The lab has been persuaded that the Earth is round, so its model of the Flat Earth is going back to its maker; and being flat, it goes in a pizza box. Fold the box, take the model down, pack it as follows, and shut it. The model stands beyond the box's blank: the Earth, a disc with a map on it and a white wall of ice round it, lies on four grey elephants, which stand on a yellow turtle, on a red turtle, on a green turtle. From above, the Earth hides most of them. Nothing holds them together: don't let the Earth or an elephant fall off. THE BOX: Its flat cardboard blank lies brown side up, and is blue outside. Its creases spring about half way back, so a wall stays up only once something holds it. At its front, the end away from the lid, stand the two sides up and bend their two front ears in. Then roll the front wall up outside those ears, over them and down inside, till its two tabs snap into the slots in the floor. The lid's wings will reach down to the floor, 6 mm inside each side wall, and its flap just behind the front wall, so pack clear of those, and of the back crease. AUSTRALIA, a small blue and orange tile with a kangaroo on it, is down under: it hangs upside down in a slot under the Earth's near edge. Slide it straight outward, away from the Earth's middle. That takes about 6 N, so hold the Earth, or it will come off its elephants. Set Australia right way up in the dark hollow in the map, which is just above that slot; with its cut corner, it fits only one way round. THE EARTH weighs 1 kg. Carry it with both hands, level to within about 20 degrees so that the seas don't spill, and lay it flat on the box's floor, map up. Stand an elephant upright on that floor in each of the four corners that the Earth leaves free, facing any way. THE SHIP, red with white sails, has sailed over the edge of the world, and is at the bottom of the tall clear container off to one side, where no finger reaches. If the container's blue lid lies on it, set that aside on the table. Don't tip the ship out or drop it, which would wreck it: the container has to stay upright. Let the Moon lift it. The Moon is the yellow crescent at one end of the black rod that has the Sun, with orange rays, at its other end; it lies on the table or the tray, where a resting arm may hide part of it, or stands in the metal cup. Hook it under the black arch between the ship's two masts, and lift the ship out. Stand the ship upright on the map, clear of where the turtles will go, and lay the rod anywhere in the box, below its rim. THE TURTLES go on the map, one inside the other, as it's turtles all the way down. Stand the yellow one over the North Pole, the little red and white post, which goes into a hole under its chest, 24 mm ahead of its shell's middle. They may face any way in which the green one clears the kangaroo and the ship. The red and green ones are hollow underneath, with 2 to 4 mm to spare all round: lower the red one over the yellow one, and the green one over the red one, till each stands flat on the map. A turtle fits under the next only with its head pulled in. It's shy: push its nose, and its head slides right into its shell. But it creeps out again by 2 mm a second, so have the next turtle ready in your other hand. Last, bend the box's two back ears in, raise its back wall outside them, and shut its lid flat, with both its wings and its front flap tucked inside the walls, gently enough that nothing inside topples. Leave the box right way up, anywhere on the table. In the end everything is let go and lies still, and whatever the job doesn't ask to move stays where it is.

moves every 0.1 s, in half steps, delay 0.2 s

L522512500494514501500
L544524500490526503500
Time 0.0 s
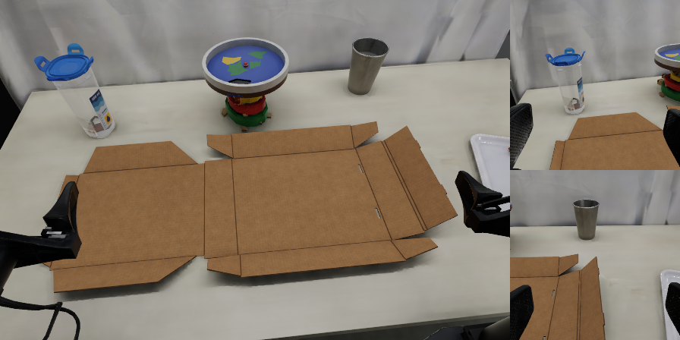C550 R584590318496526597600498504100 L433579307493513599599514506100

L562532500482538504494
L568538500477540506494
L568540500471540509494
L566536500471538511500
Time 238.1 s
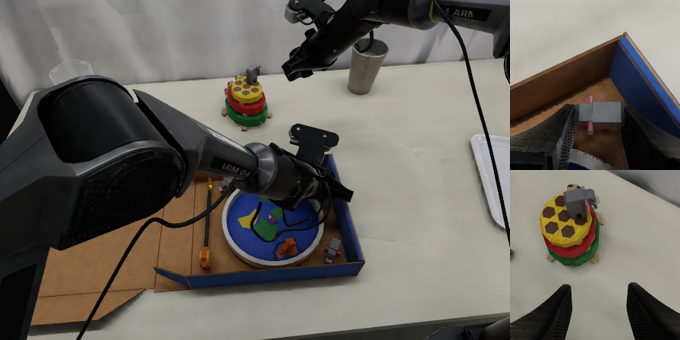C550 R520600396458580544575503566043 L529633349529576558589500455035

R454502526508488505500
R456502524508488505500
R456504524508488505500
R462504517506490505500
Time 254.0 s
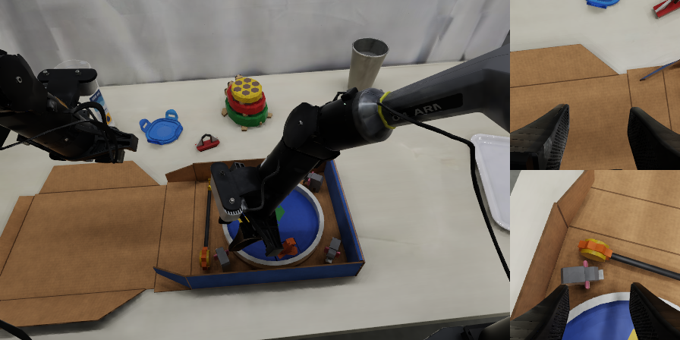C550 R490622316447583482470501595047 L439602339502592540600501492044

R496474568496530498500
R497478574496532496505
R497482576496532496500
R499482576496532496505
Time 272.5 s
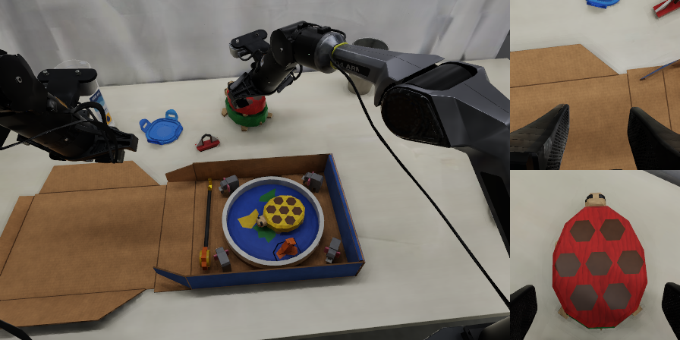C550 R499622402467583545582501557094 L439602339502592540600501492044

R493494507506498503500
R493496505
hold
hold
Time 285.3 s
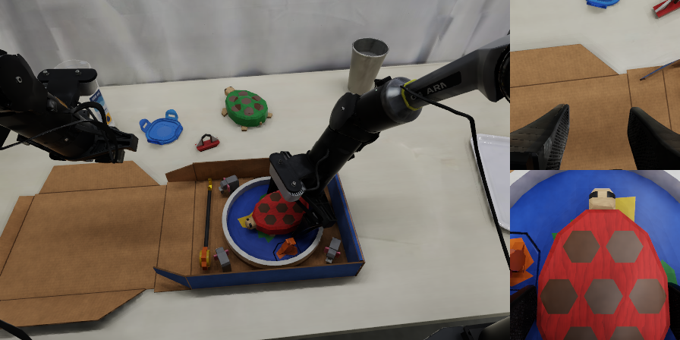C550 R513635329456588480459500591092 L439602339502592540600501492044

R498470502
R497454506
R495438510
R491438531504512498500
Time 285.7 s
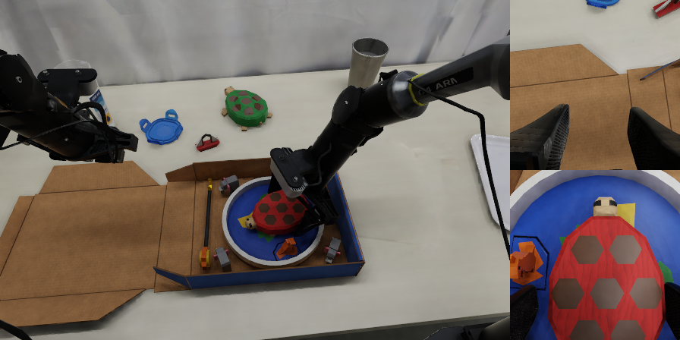C550 R514631329457588480459501591092 L439602339502592540600501492044

R487446553506524497500
R484458571507534495500
R483462579509538495500
R483472579506538497500
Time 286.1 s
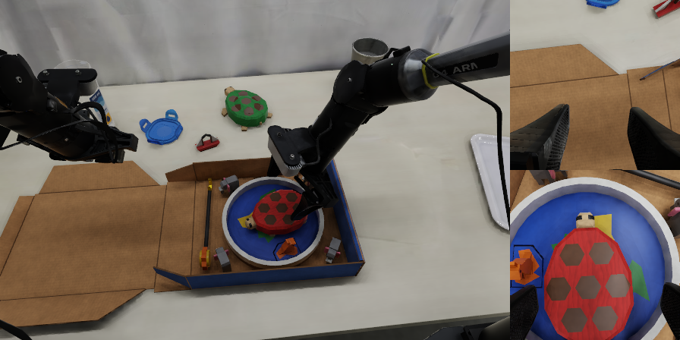C550 R513623333456589485466500594092 L439602339502592540600501492044

R485484575504536496500
R483496579502538496500
R483502583503542494500
R482504587502546496500
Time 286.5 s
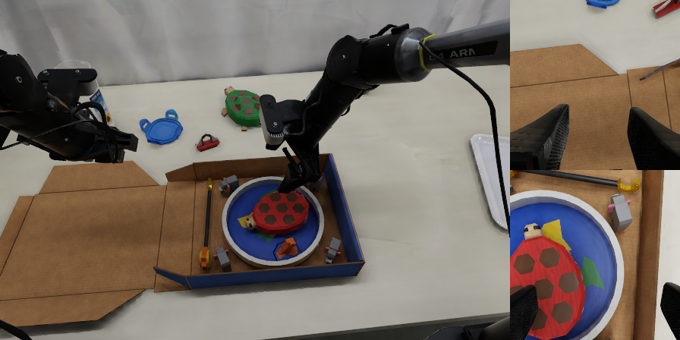C550 R510617344457590495485498599092 L439602339502592540600501492044

R482502591504546498500
R482500595506546501500
R481500597506548503500
R481504597506548503504
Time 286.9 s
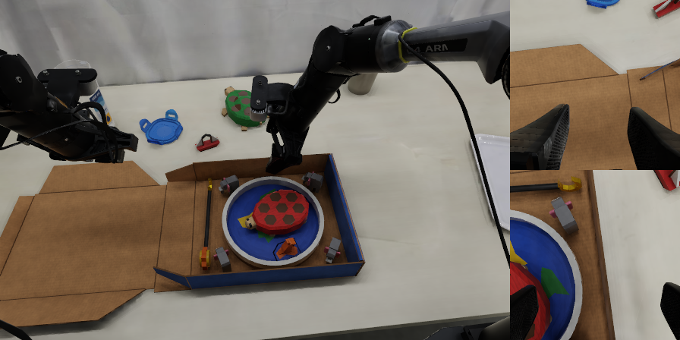C550 R508618356460592504508499600092 L439602339502592540600501492044

R481508597506548505500
R482514593506546505500
R484516591508544505500
R484518587507542507500
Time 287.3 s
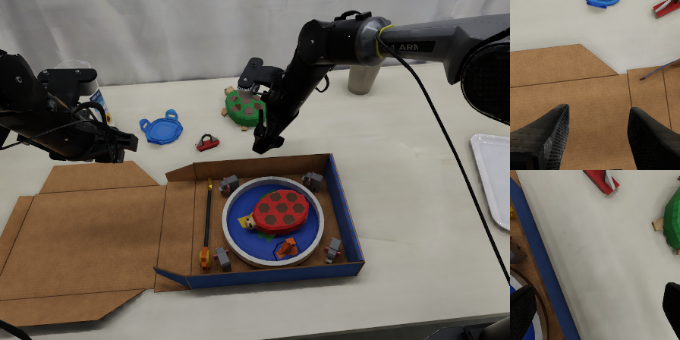C550 R505619369463592515533498594095 L439602339502592540600501492044

R484516585507540509500
R482516587509542511500
R482516589509542511500
R486510567509530509500
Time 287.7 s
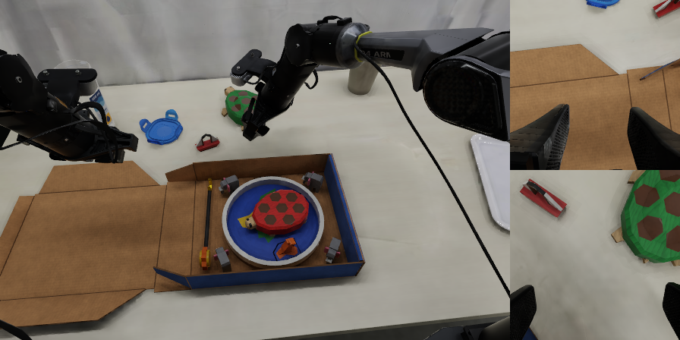C550 R503622381466591524553498584095 L439602339502592540600501492044

R487510561509528511500
R487508559509524511500
R487506559511524511500
R490504549509520509500
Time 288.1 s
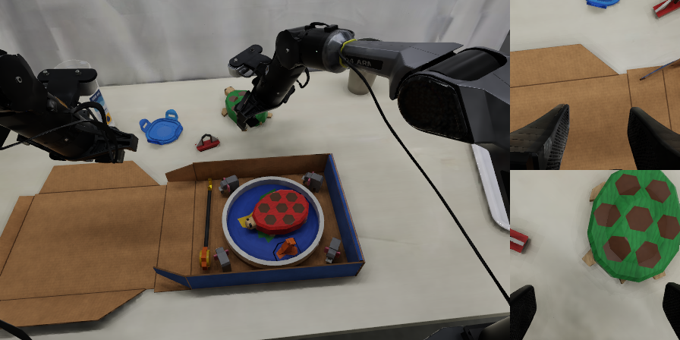C550 R501625390468589532568498573095 L439602339502592540600501492044

R492504543509518509500
R492502539509514509500
R493502537509512509500
R491500537509512507500
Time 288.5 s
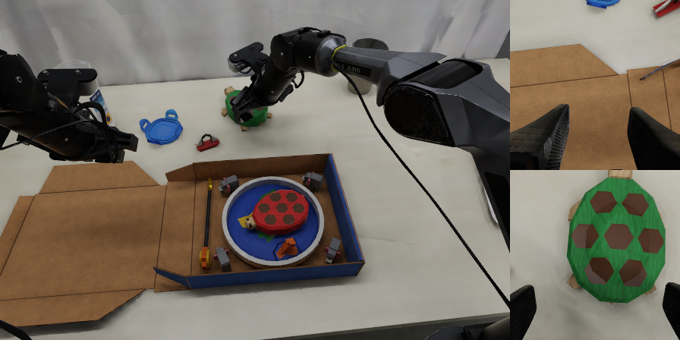C550 R500627396469588537576499565095 L439602339502592540600501492044

R491500535507512507500
R491500533507510507500
R494502528507508507500
R496502520506506505500
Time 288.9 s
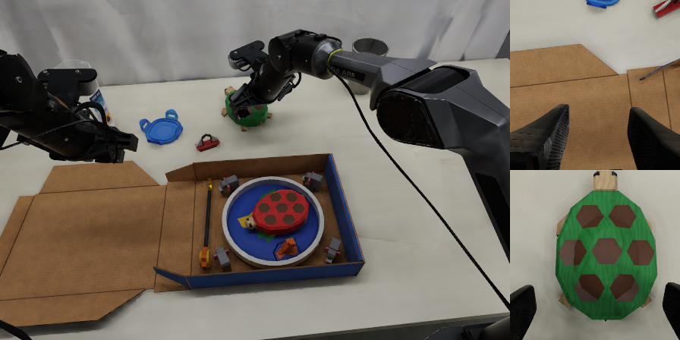C550 R499627400469586541580500560095 L439602339502592540600501492044

R496500518506504503500
R496496518506502503500
R495494516506500503500
R495496512
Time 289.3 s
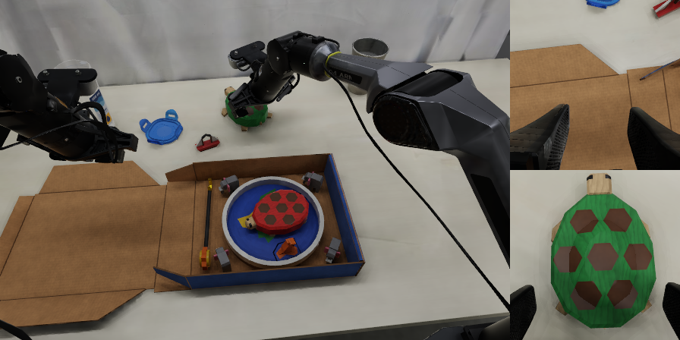C550 R499628401470585542582501558095 L439602339502592540600501492044

R497498510
R497500508
R497500508
R497498508
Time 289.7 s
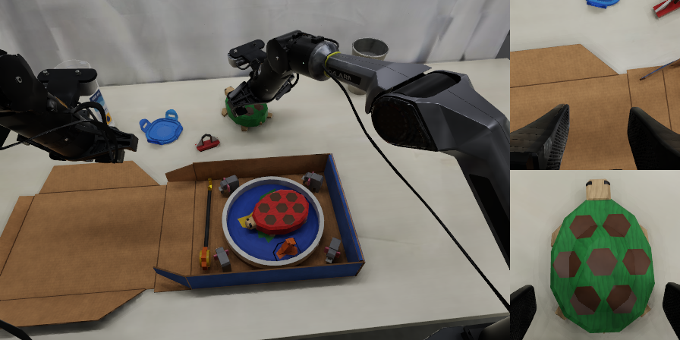C550 R499628402469585543582501558095 L439602339502592540600501492044

R499496506
R500496502
hold
hold
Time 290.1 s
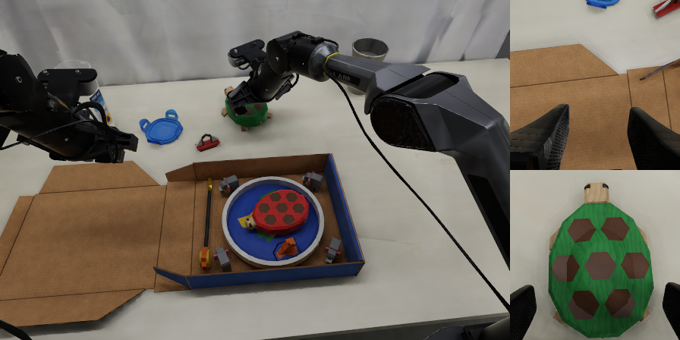C550 R498628403469584544582501557095 L439602339502592540600501492044

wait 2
R495506506
R493514511500496500500
R491518515
R493524513498494498500
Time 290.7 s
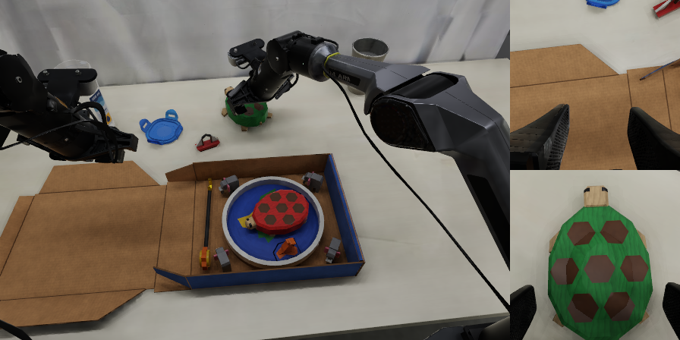C550 R497628404468583545582500558095 L439602339502592540600501492044

R495520506
R498514498
R496518498
R496526500
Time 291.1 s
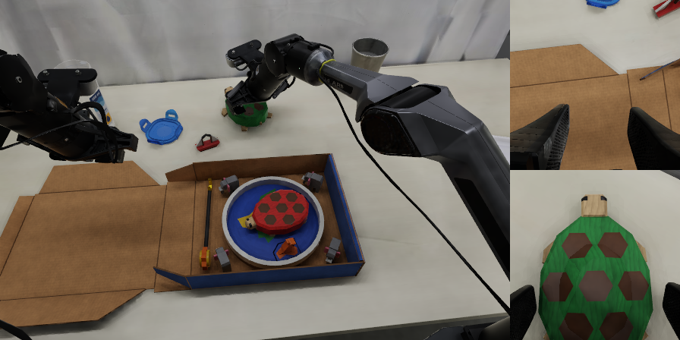C550 R497630406468583545580499559095 L439602339502592540600501492044

R494536499
R494540499
R496530500
R498522496
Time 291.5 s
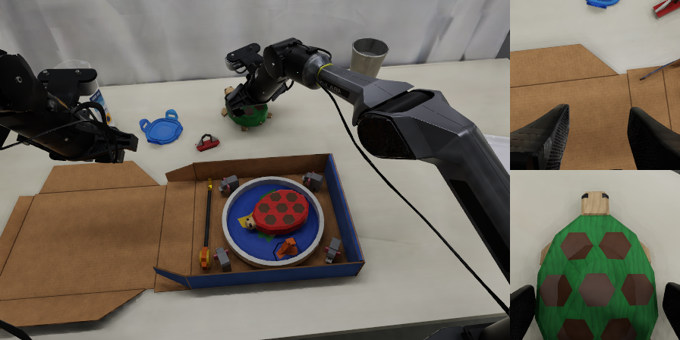C550 R496633407468583545580499560095 L439602339502592540600501492044

R498508496
hold
hold
hold
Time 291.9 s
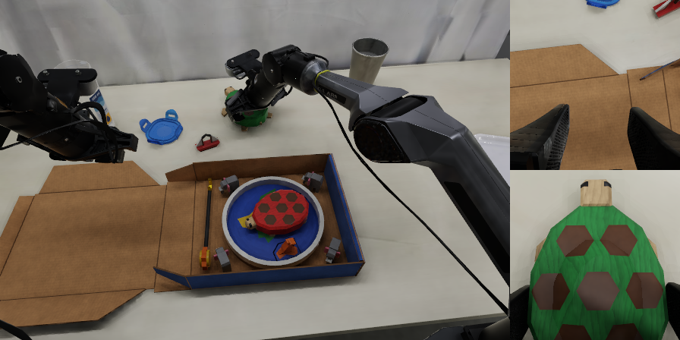C550 R496636407468584544580499560095 L439602339502592540600501492044

R498502498498500500494
R500504496498500500494
R500504496498500500488
R500504496498500500488
R500504496498500500494
R500504496498500500494
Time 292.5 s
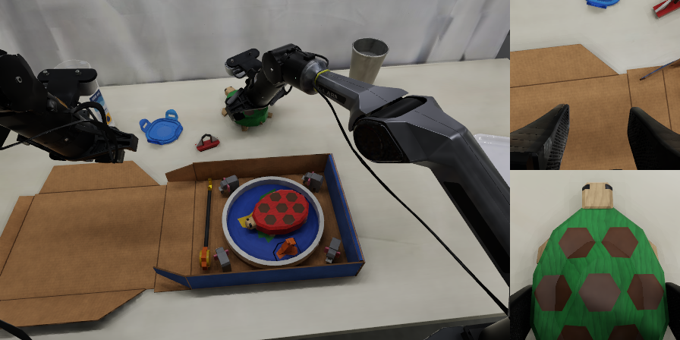C550 R496636407468584544580499560092 L439602339502592540600501492044

R505482492498500500494
R509458487498500500504
R510440475498496498500
R507422468500492496500
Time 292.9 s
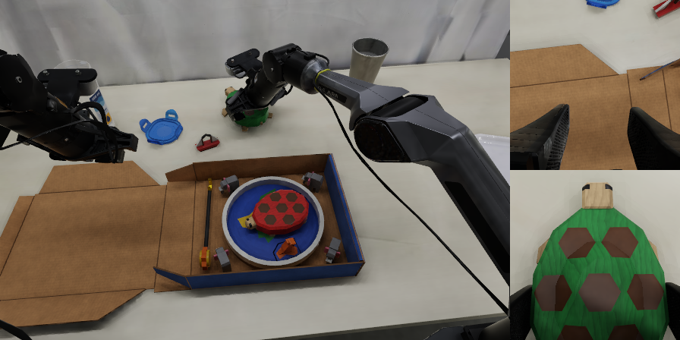C550 R496635406468584543580500560092 L439602339502592540600501492044

R506424452501480492500
R505436438499468488500
R503450424497460486500
R499458418497458484500
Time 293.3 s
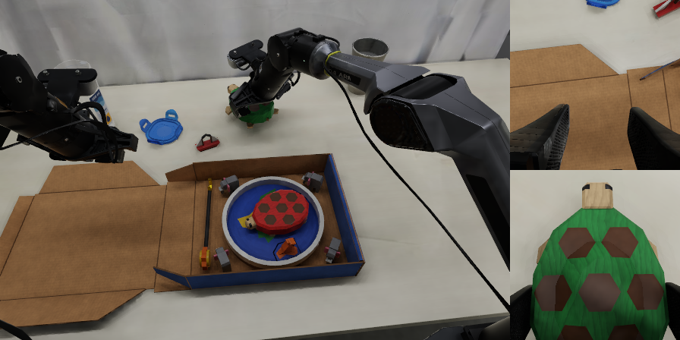C550 R500626399469587537575498566092 L439602339502592540600501492044

R499458416499458486500
R501458416499456488500
R501456418501456490500
R503458418501456492500
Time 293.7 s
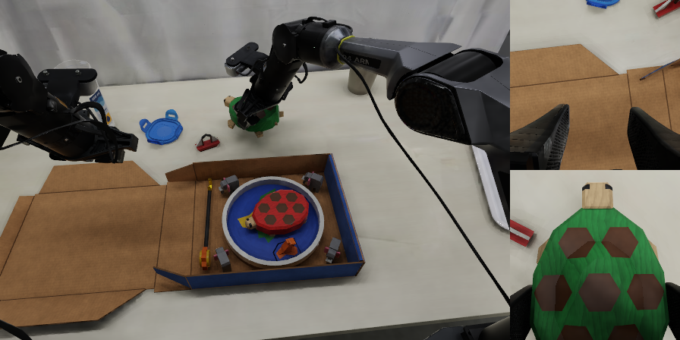C550 R501622385470592526558496582092 L439602339502592540600501492044

R503458418503456492500
R503460416503456494500
R503462416503454494500
R504466414501454494500
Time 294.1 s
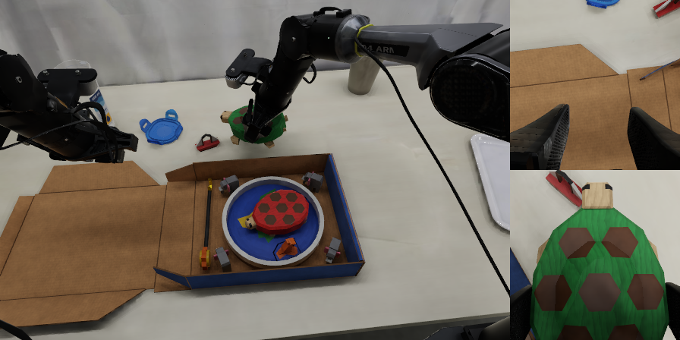C550 R503617371469593518536495593092 L439602339502592540600501492044

R504470414500452496500
R504474412500452496500
R504480412500452498500
R504486410500452498500
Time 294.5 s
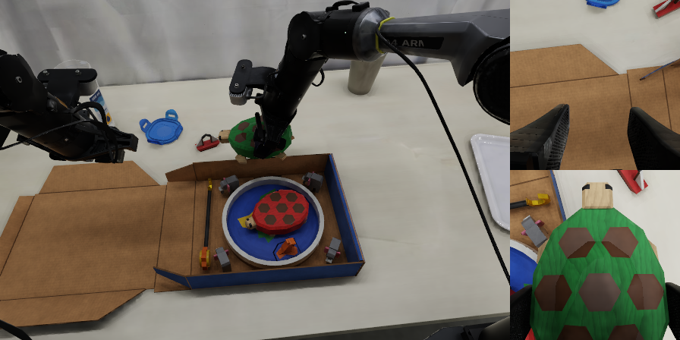C550 R504613359468594509515495599092 L439602339502592540600501492044

R504492414498452498500
R505496416498454498500
R505496420498454500500
R505496424498458500500
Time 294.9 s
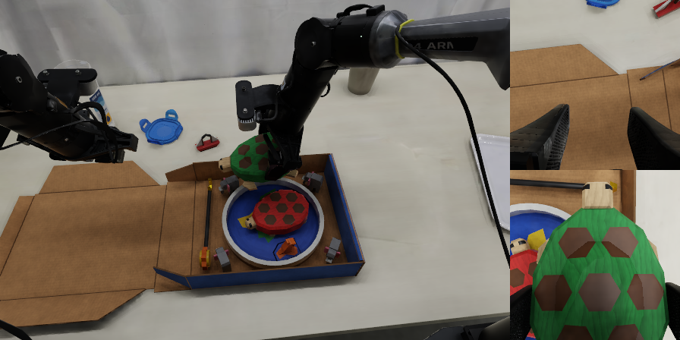C550 R506612345469595500489497599092 L439602339502592540600501492044

R501494444498468500500
R500500456498474500500
R501506462498480502500
R501508464498480502500
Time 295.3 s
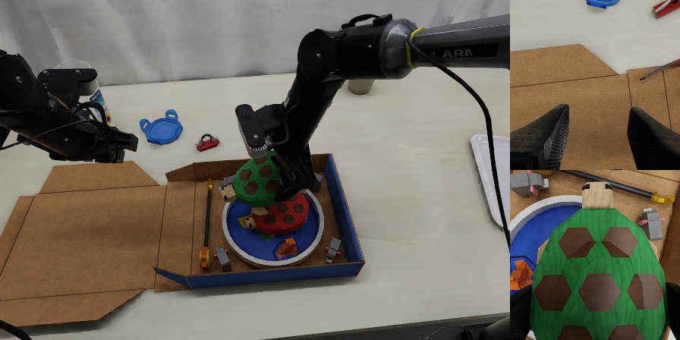C550 R507613334470595491468499595092 L439602339502592540600501492044

R498506472500484502500
R495506486502490502500
R495506493504496502500
R494508497
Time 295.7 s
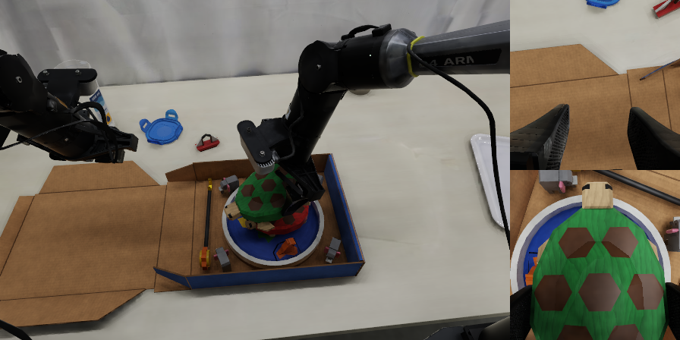C550 R508615329472595486459501591092 L439602339502592540600501492044

R492512501
R492512501
R492514501
R494512499
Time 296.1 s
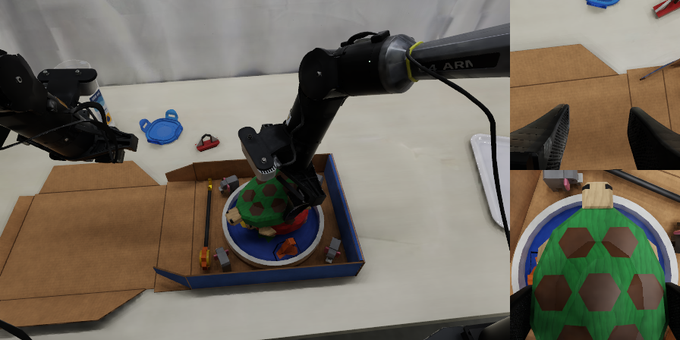C550 R508617328472595486458501591092 L439602339502592540600501492044

R494508499
R494504499
R494502501
R494502501
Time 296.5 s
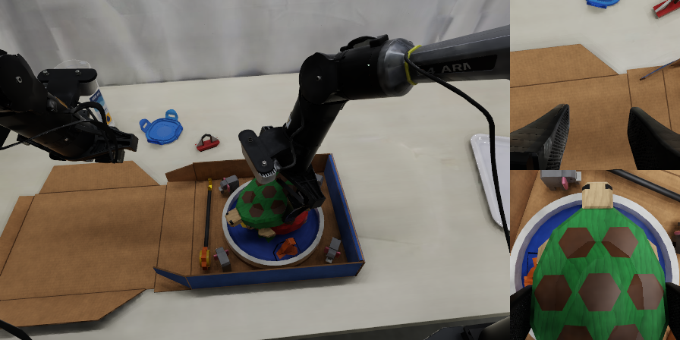C550 R508618328472595487458500591092 L439602339502592540600501492044

R494504499
R494502501
R496500502
hold
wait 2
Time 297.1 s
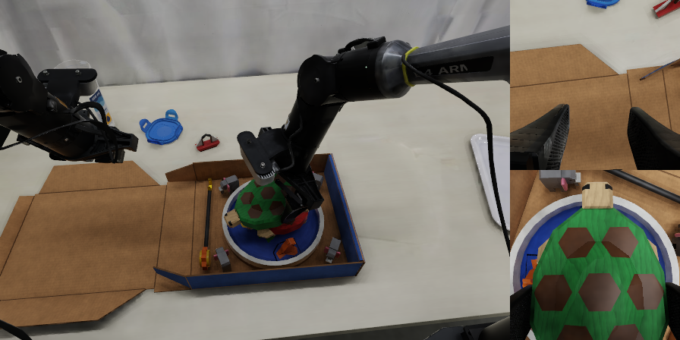C550 R508619328471595487458500591092 L439602339502592540600501492044

R498496500500500502508
R498494500500502502500
R498504500
R500514500
R500524500
R502532498
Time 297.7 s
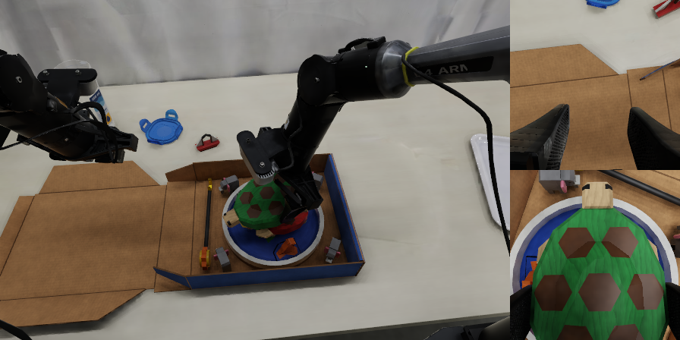C550 R507619328470595488459499591092 L439602339502592540600501492044

R504534496
R504534496
R504524496
R504514498
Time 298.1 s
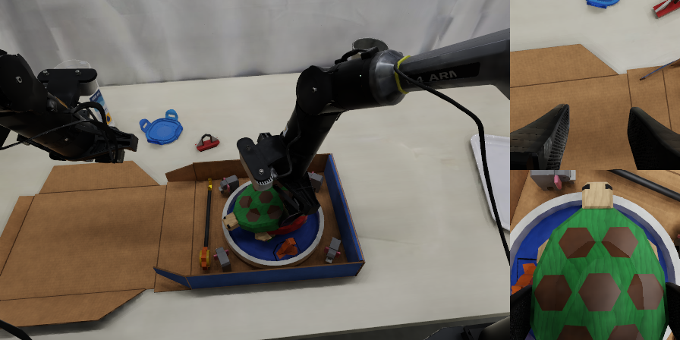C550 R507624328470595488459499591092 L439602339502592540600501492044

R504506496
R504504496
R516504501
R530504507
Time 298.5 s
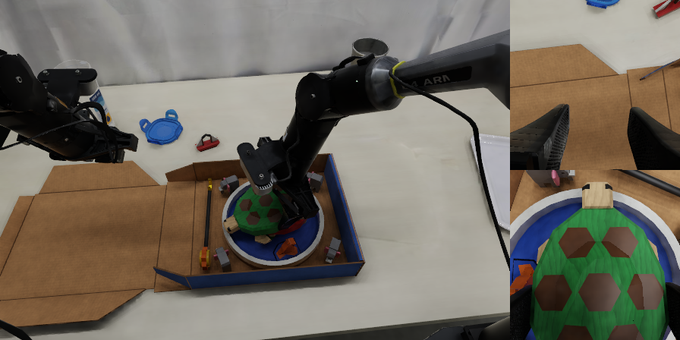C550 R507625328470595488459499591092 L439602339502592540600501492044

R537502511
R541498516
R527494510
R517494508
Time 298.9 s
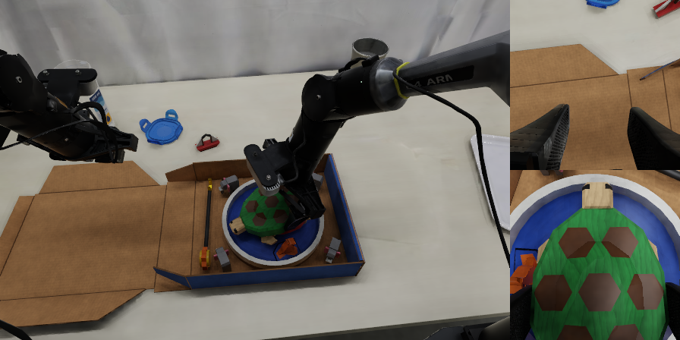C550 R510626329471595487458500591092 L439602339502592540600501492044

R510494505
R508492503
R510502503500502504500
R512510503499502506500
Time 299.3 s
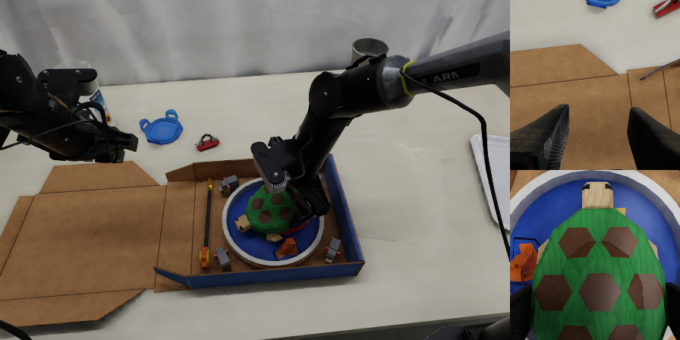C550 R512626330470595487458500591092 L439602339502592540600501492044

R512518503497502510500
R508520505497500510500
R506516505497500508500
R504516502495500506500
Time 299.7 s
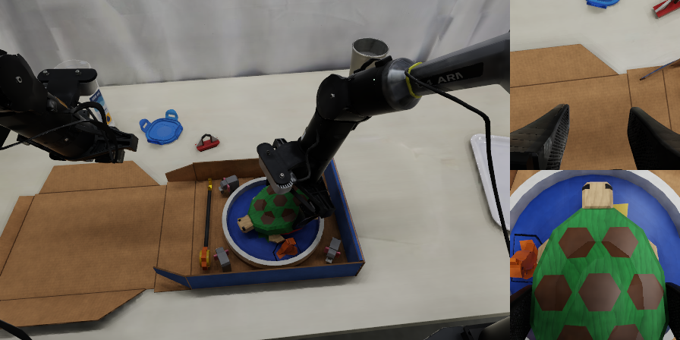C550 R513628330466593486459499591092 L439602339502592540600501492044

R502518500495502508500
R502518500495502508500
R502520500495502508500
R498522498495500510500
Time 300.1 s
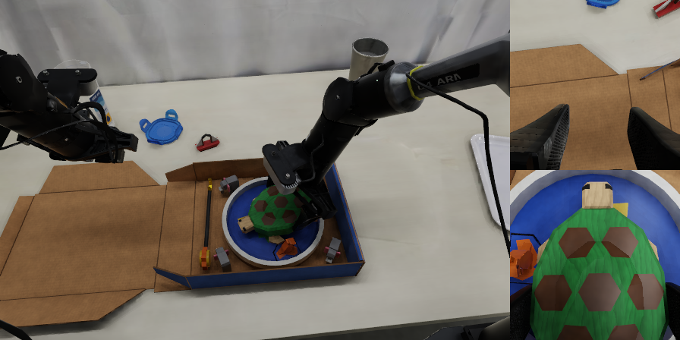C550 R513629330463591484458499591092 L439602339502592540600501492044

R498520498495500508500
R500518498
R504516500
R504514500
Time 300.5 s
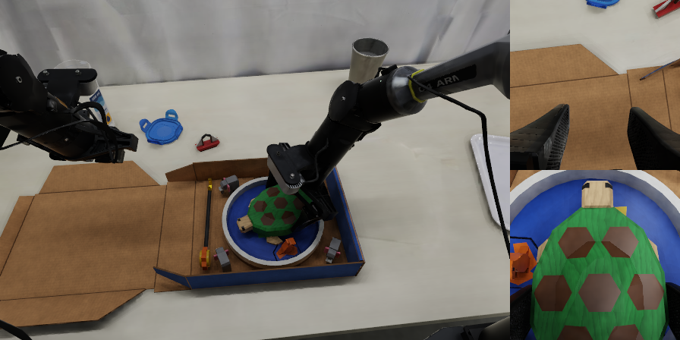C550 R513631330457589482459498591092 L439602339502592540600501492044

R504514498
R504514498498502496514
R504512498498502498508
R502506498498500498505
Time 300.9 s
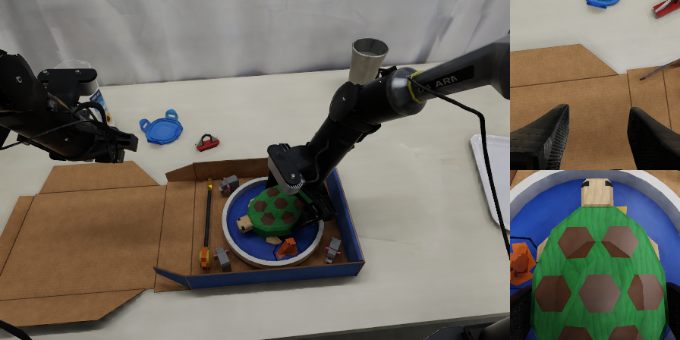C550 R513631330457588482459498591093 L439602339502592540600501492044

R501498494
R500496496
R500496496
R500496496
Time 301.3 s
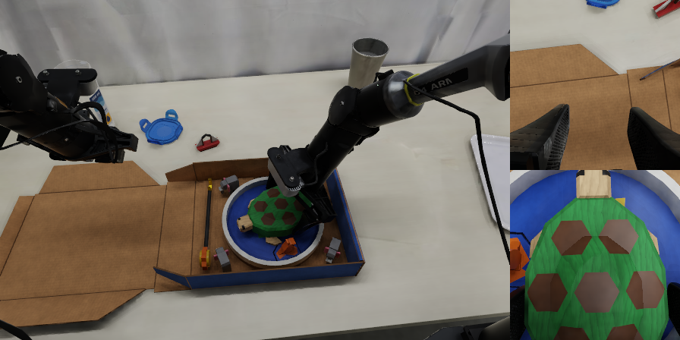C550 R513633331458589483460498592099 L439602339502592540600501492044

R500496498
R500496500
R498496502
R498496502
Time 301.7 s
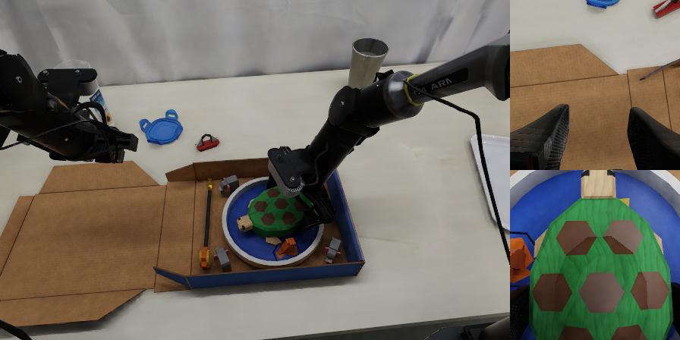C550 R514633330458589482459500591099 L439602339502592540600501492044

R498496504
R498496502
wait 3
R500488500 L515508515496514502500
R500478500 L529518533490526503500
R500470500 L540524544488536505500
R500470500 L546526544486538505500
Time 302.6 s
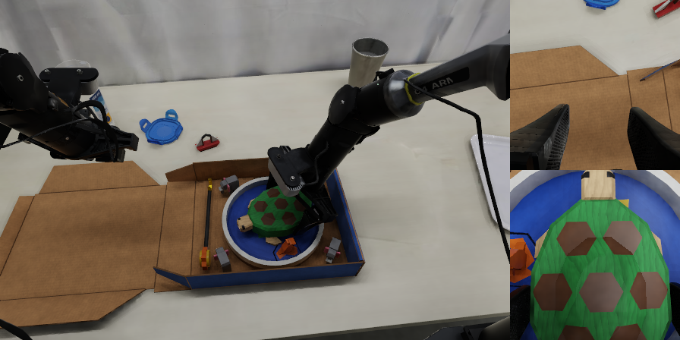C550 R514632330458589482459499591099 L440603340503592539599501489044

R502456500500502500500 L548528544486540503494
R504440500 L548528544486542503494
R520446506498516496500 L552530547488544503494
R533458511497528492500 L554530549488546503500
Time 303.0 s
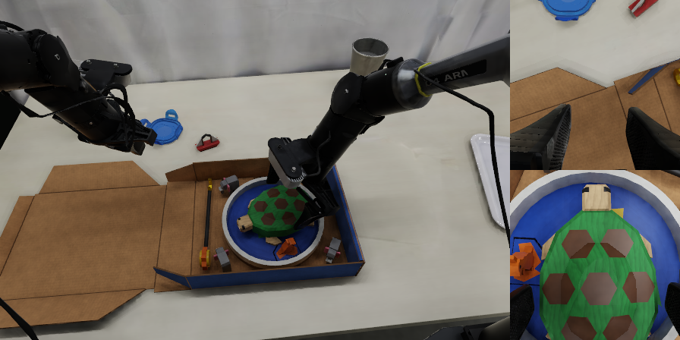C550 R514626330458589482459499591099 L446607349508595532595503469041

R547474514497540488500 L556532549490546501495
R557484517495546486500 L556532549492546499500
R559490515495548488500 L556530549494546499500
R559492519497548488500 L556530551494546499500
